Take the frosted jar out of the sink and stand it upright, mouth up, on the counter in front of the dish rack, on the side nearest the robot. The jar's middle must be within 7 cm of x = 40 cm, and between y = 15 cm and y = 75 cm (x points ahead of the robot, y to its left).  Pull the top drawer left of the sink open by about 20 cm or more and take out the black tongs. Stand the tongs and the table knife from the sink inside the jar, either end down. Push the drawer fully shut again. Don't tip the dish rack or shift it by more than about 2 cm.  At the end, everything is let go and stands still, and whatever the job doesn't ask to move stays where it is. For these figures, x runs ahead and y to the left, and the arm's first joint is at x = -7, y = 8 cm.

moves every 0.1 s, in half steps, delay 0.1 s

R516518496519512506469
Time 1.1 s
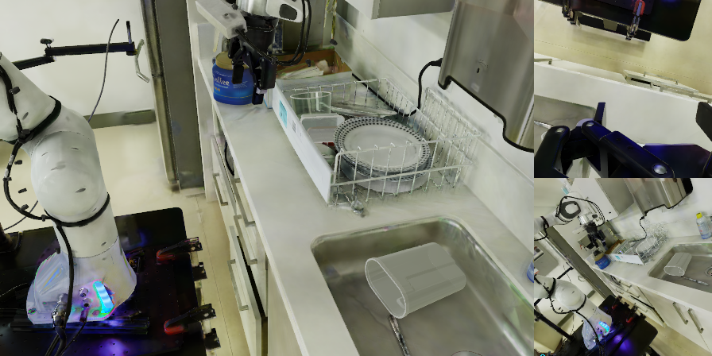C537 R486613469482598498452493587088e389541420

R533534494537524510469
R552556491556538516472
R564568484568546518481
R572576482572552516491
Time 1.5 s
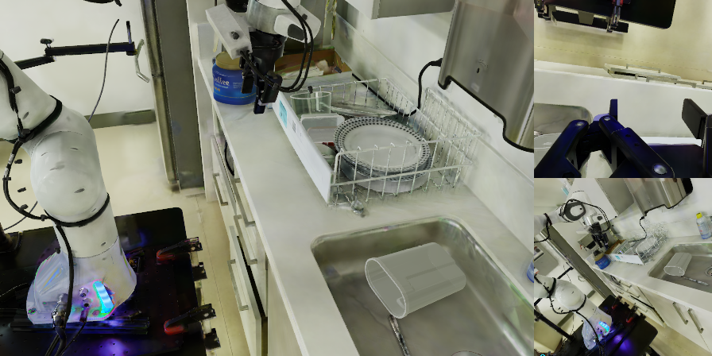C537 R490617469478596518464475590062e391540419

R575578483572556512500
R580582485569560506500
R580584485565562504500
R587590481559568500500
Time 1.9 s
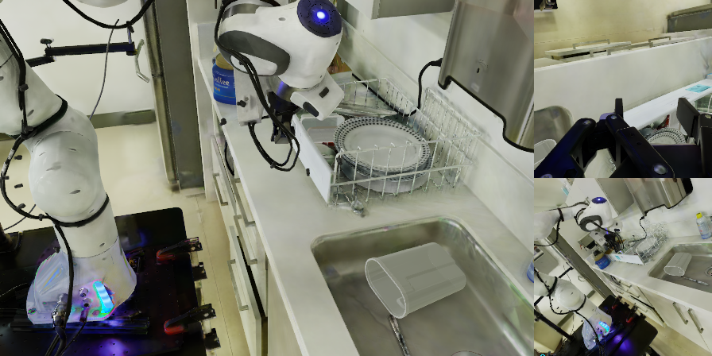C537 R502629466483580558494440580057e398539418

R592596476554572496500
R600612470543578495500
R603624464533580494500
R603638459518580495500
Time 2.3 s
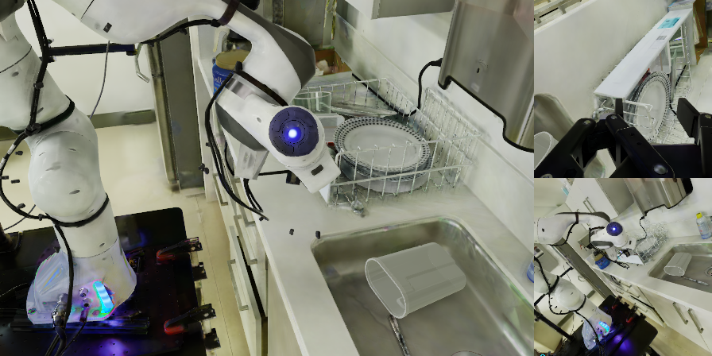C537 R516643463512559580520420556057e408539418

R599648457505578497500
R596656454491574500500
R592660451484570504500
R591664450475568509500
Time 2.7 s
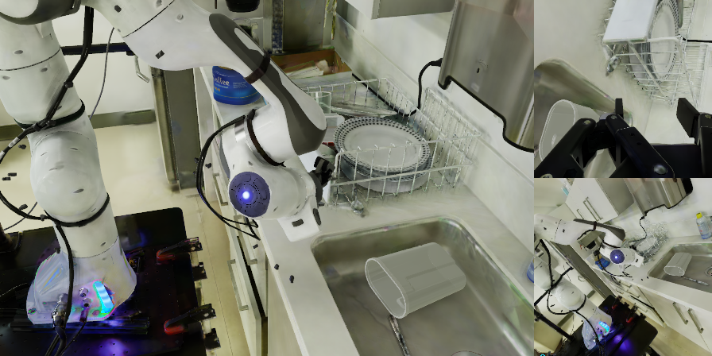C537 R530664456546554571539416538057e424540424

R595664450470566511500
R600666454468562517500
R603668459469558519500
R612658481476542515500
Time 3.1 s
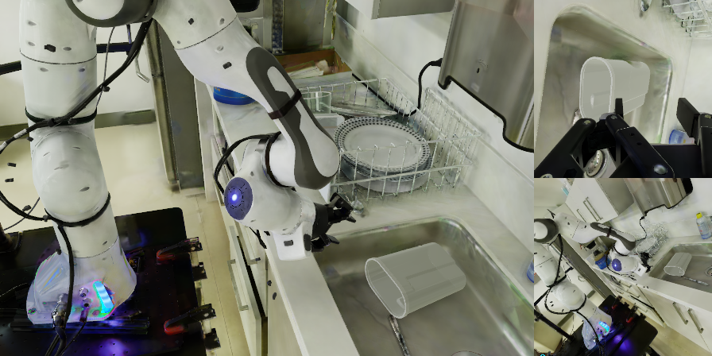C537 R542686449564564544557423530057e444548435

R618646501481526510500
R605620510488512507500
R590594511491506505500
R559560505493506504500
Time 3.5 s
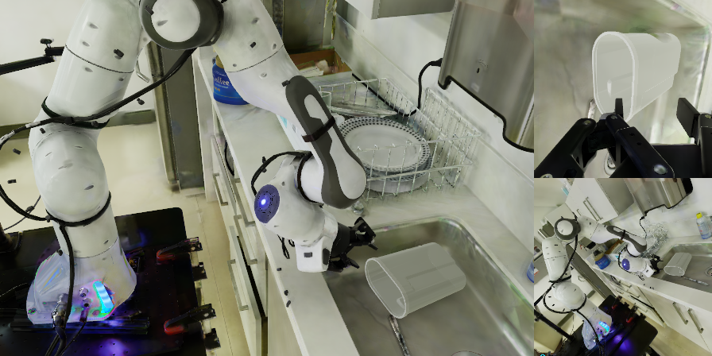C537 R556705449565569531564428528057e461561446

R537530501496506502500
R521510498498506501500
R511498499
R508496498
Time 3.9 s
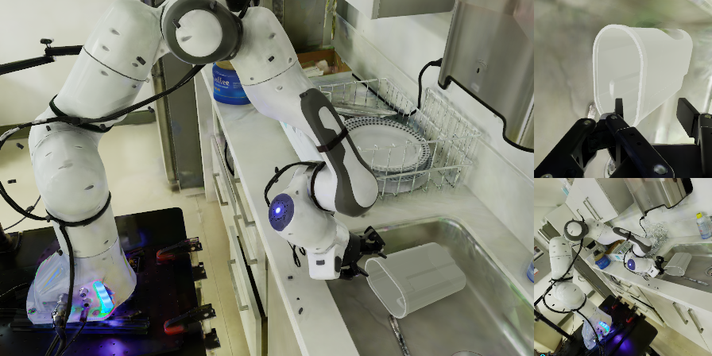C537 R561711450565570529564429529057e467568449

R505496497
R504498500
hold
hold
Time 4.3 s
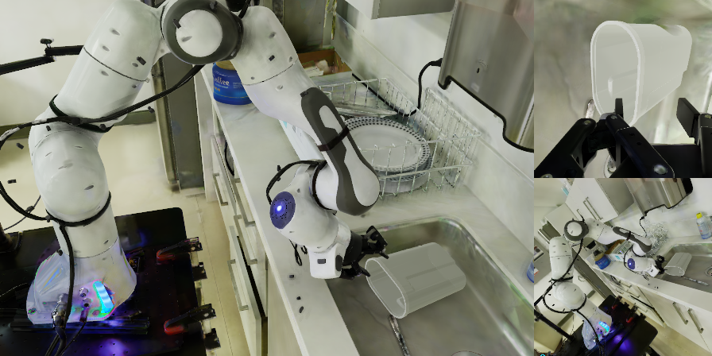C537 R562711449565570528565429528057e467568449

hold
hold
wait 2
R523522508500496500500
R547544516500492500500
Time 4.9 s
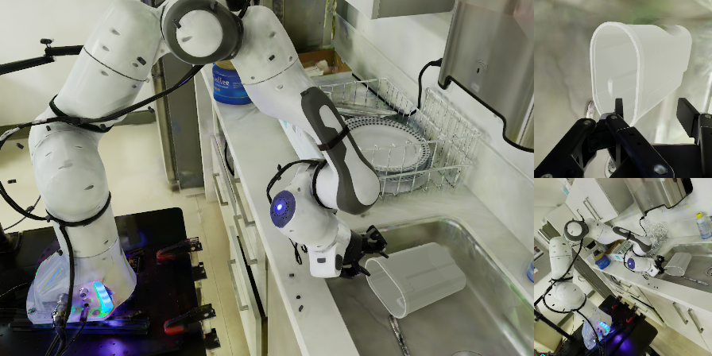C537 R562711450565571528565429528057e467569450

R560560523501490502500
R564570523499490503500
R559572518499492503500
R554566517499494503500
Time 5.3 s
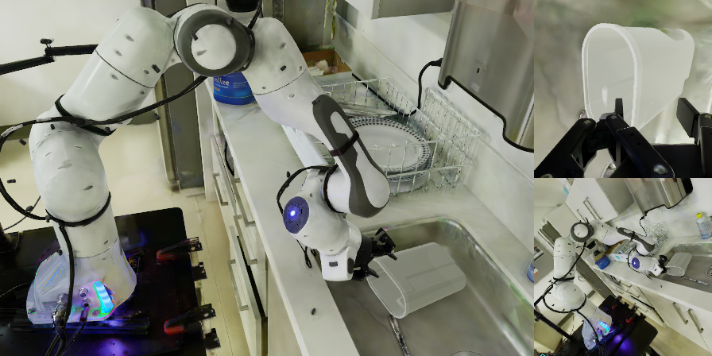C537 R569717453565570530564429529057e472576451

R537546510
R524528503
R512514498
R507504496
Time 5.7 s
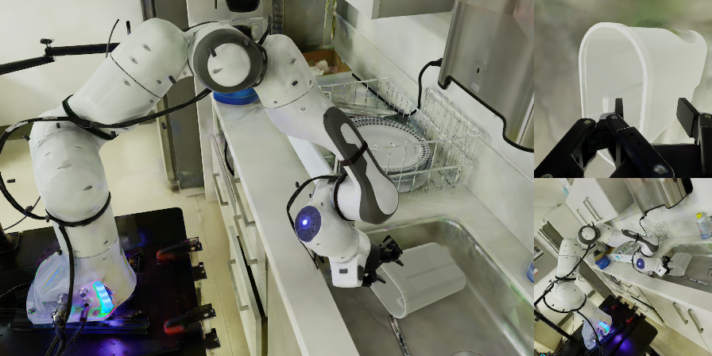C537 R574724455564571530564429529057e476583453

R504500495
R503500496
hold
hold
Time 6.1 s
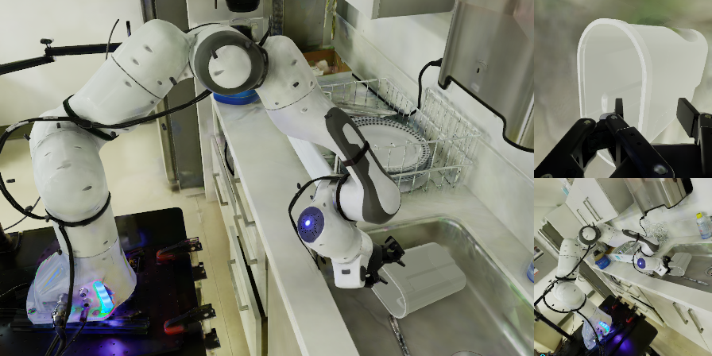C537 R575724455564571530564429530057e476584453

hold
hold
hold
hold
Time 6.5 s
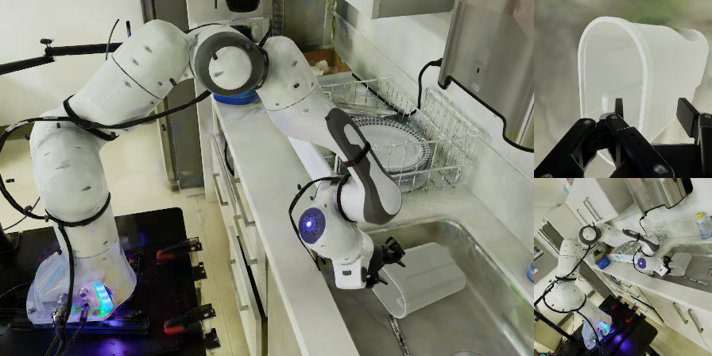C537 R575724455563571531564430531057e476584452

hold
R500500500500500500460
R500500500500500500460
R500500500499500498460
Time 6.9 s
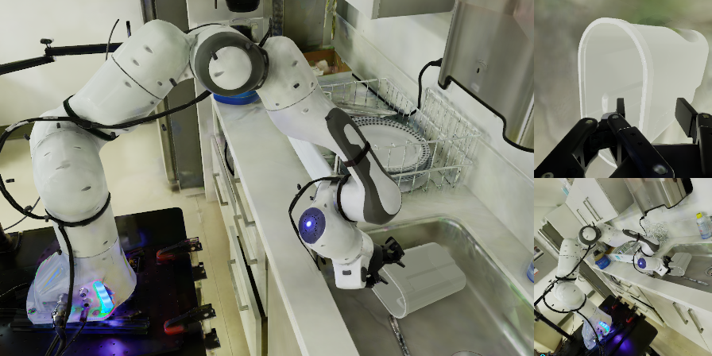C537 R575724455563571531564430531049e476584452

R500500500499500498460
R500500500499500498465
R500500500499500498474
R500500500499500498480
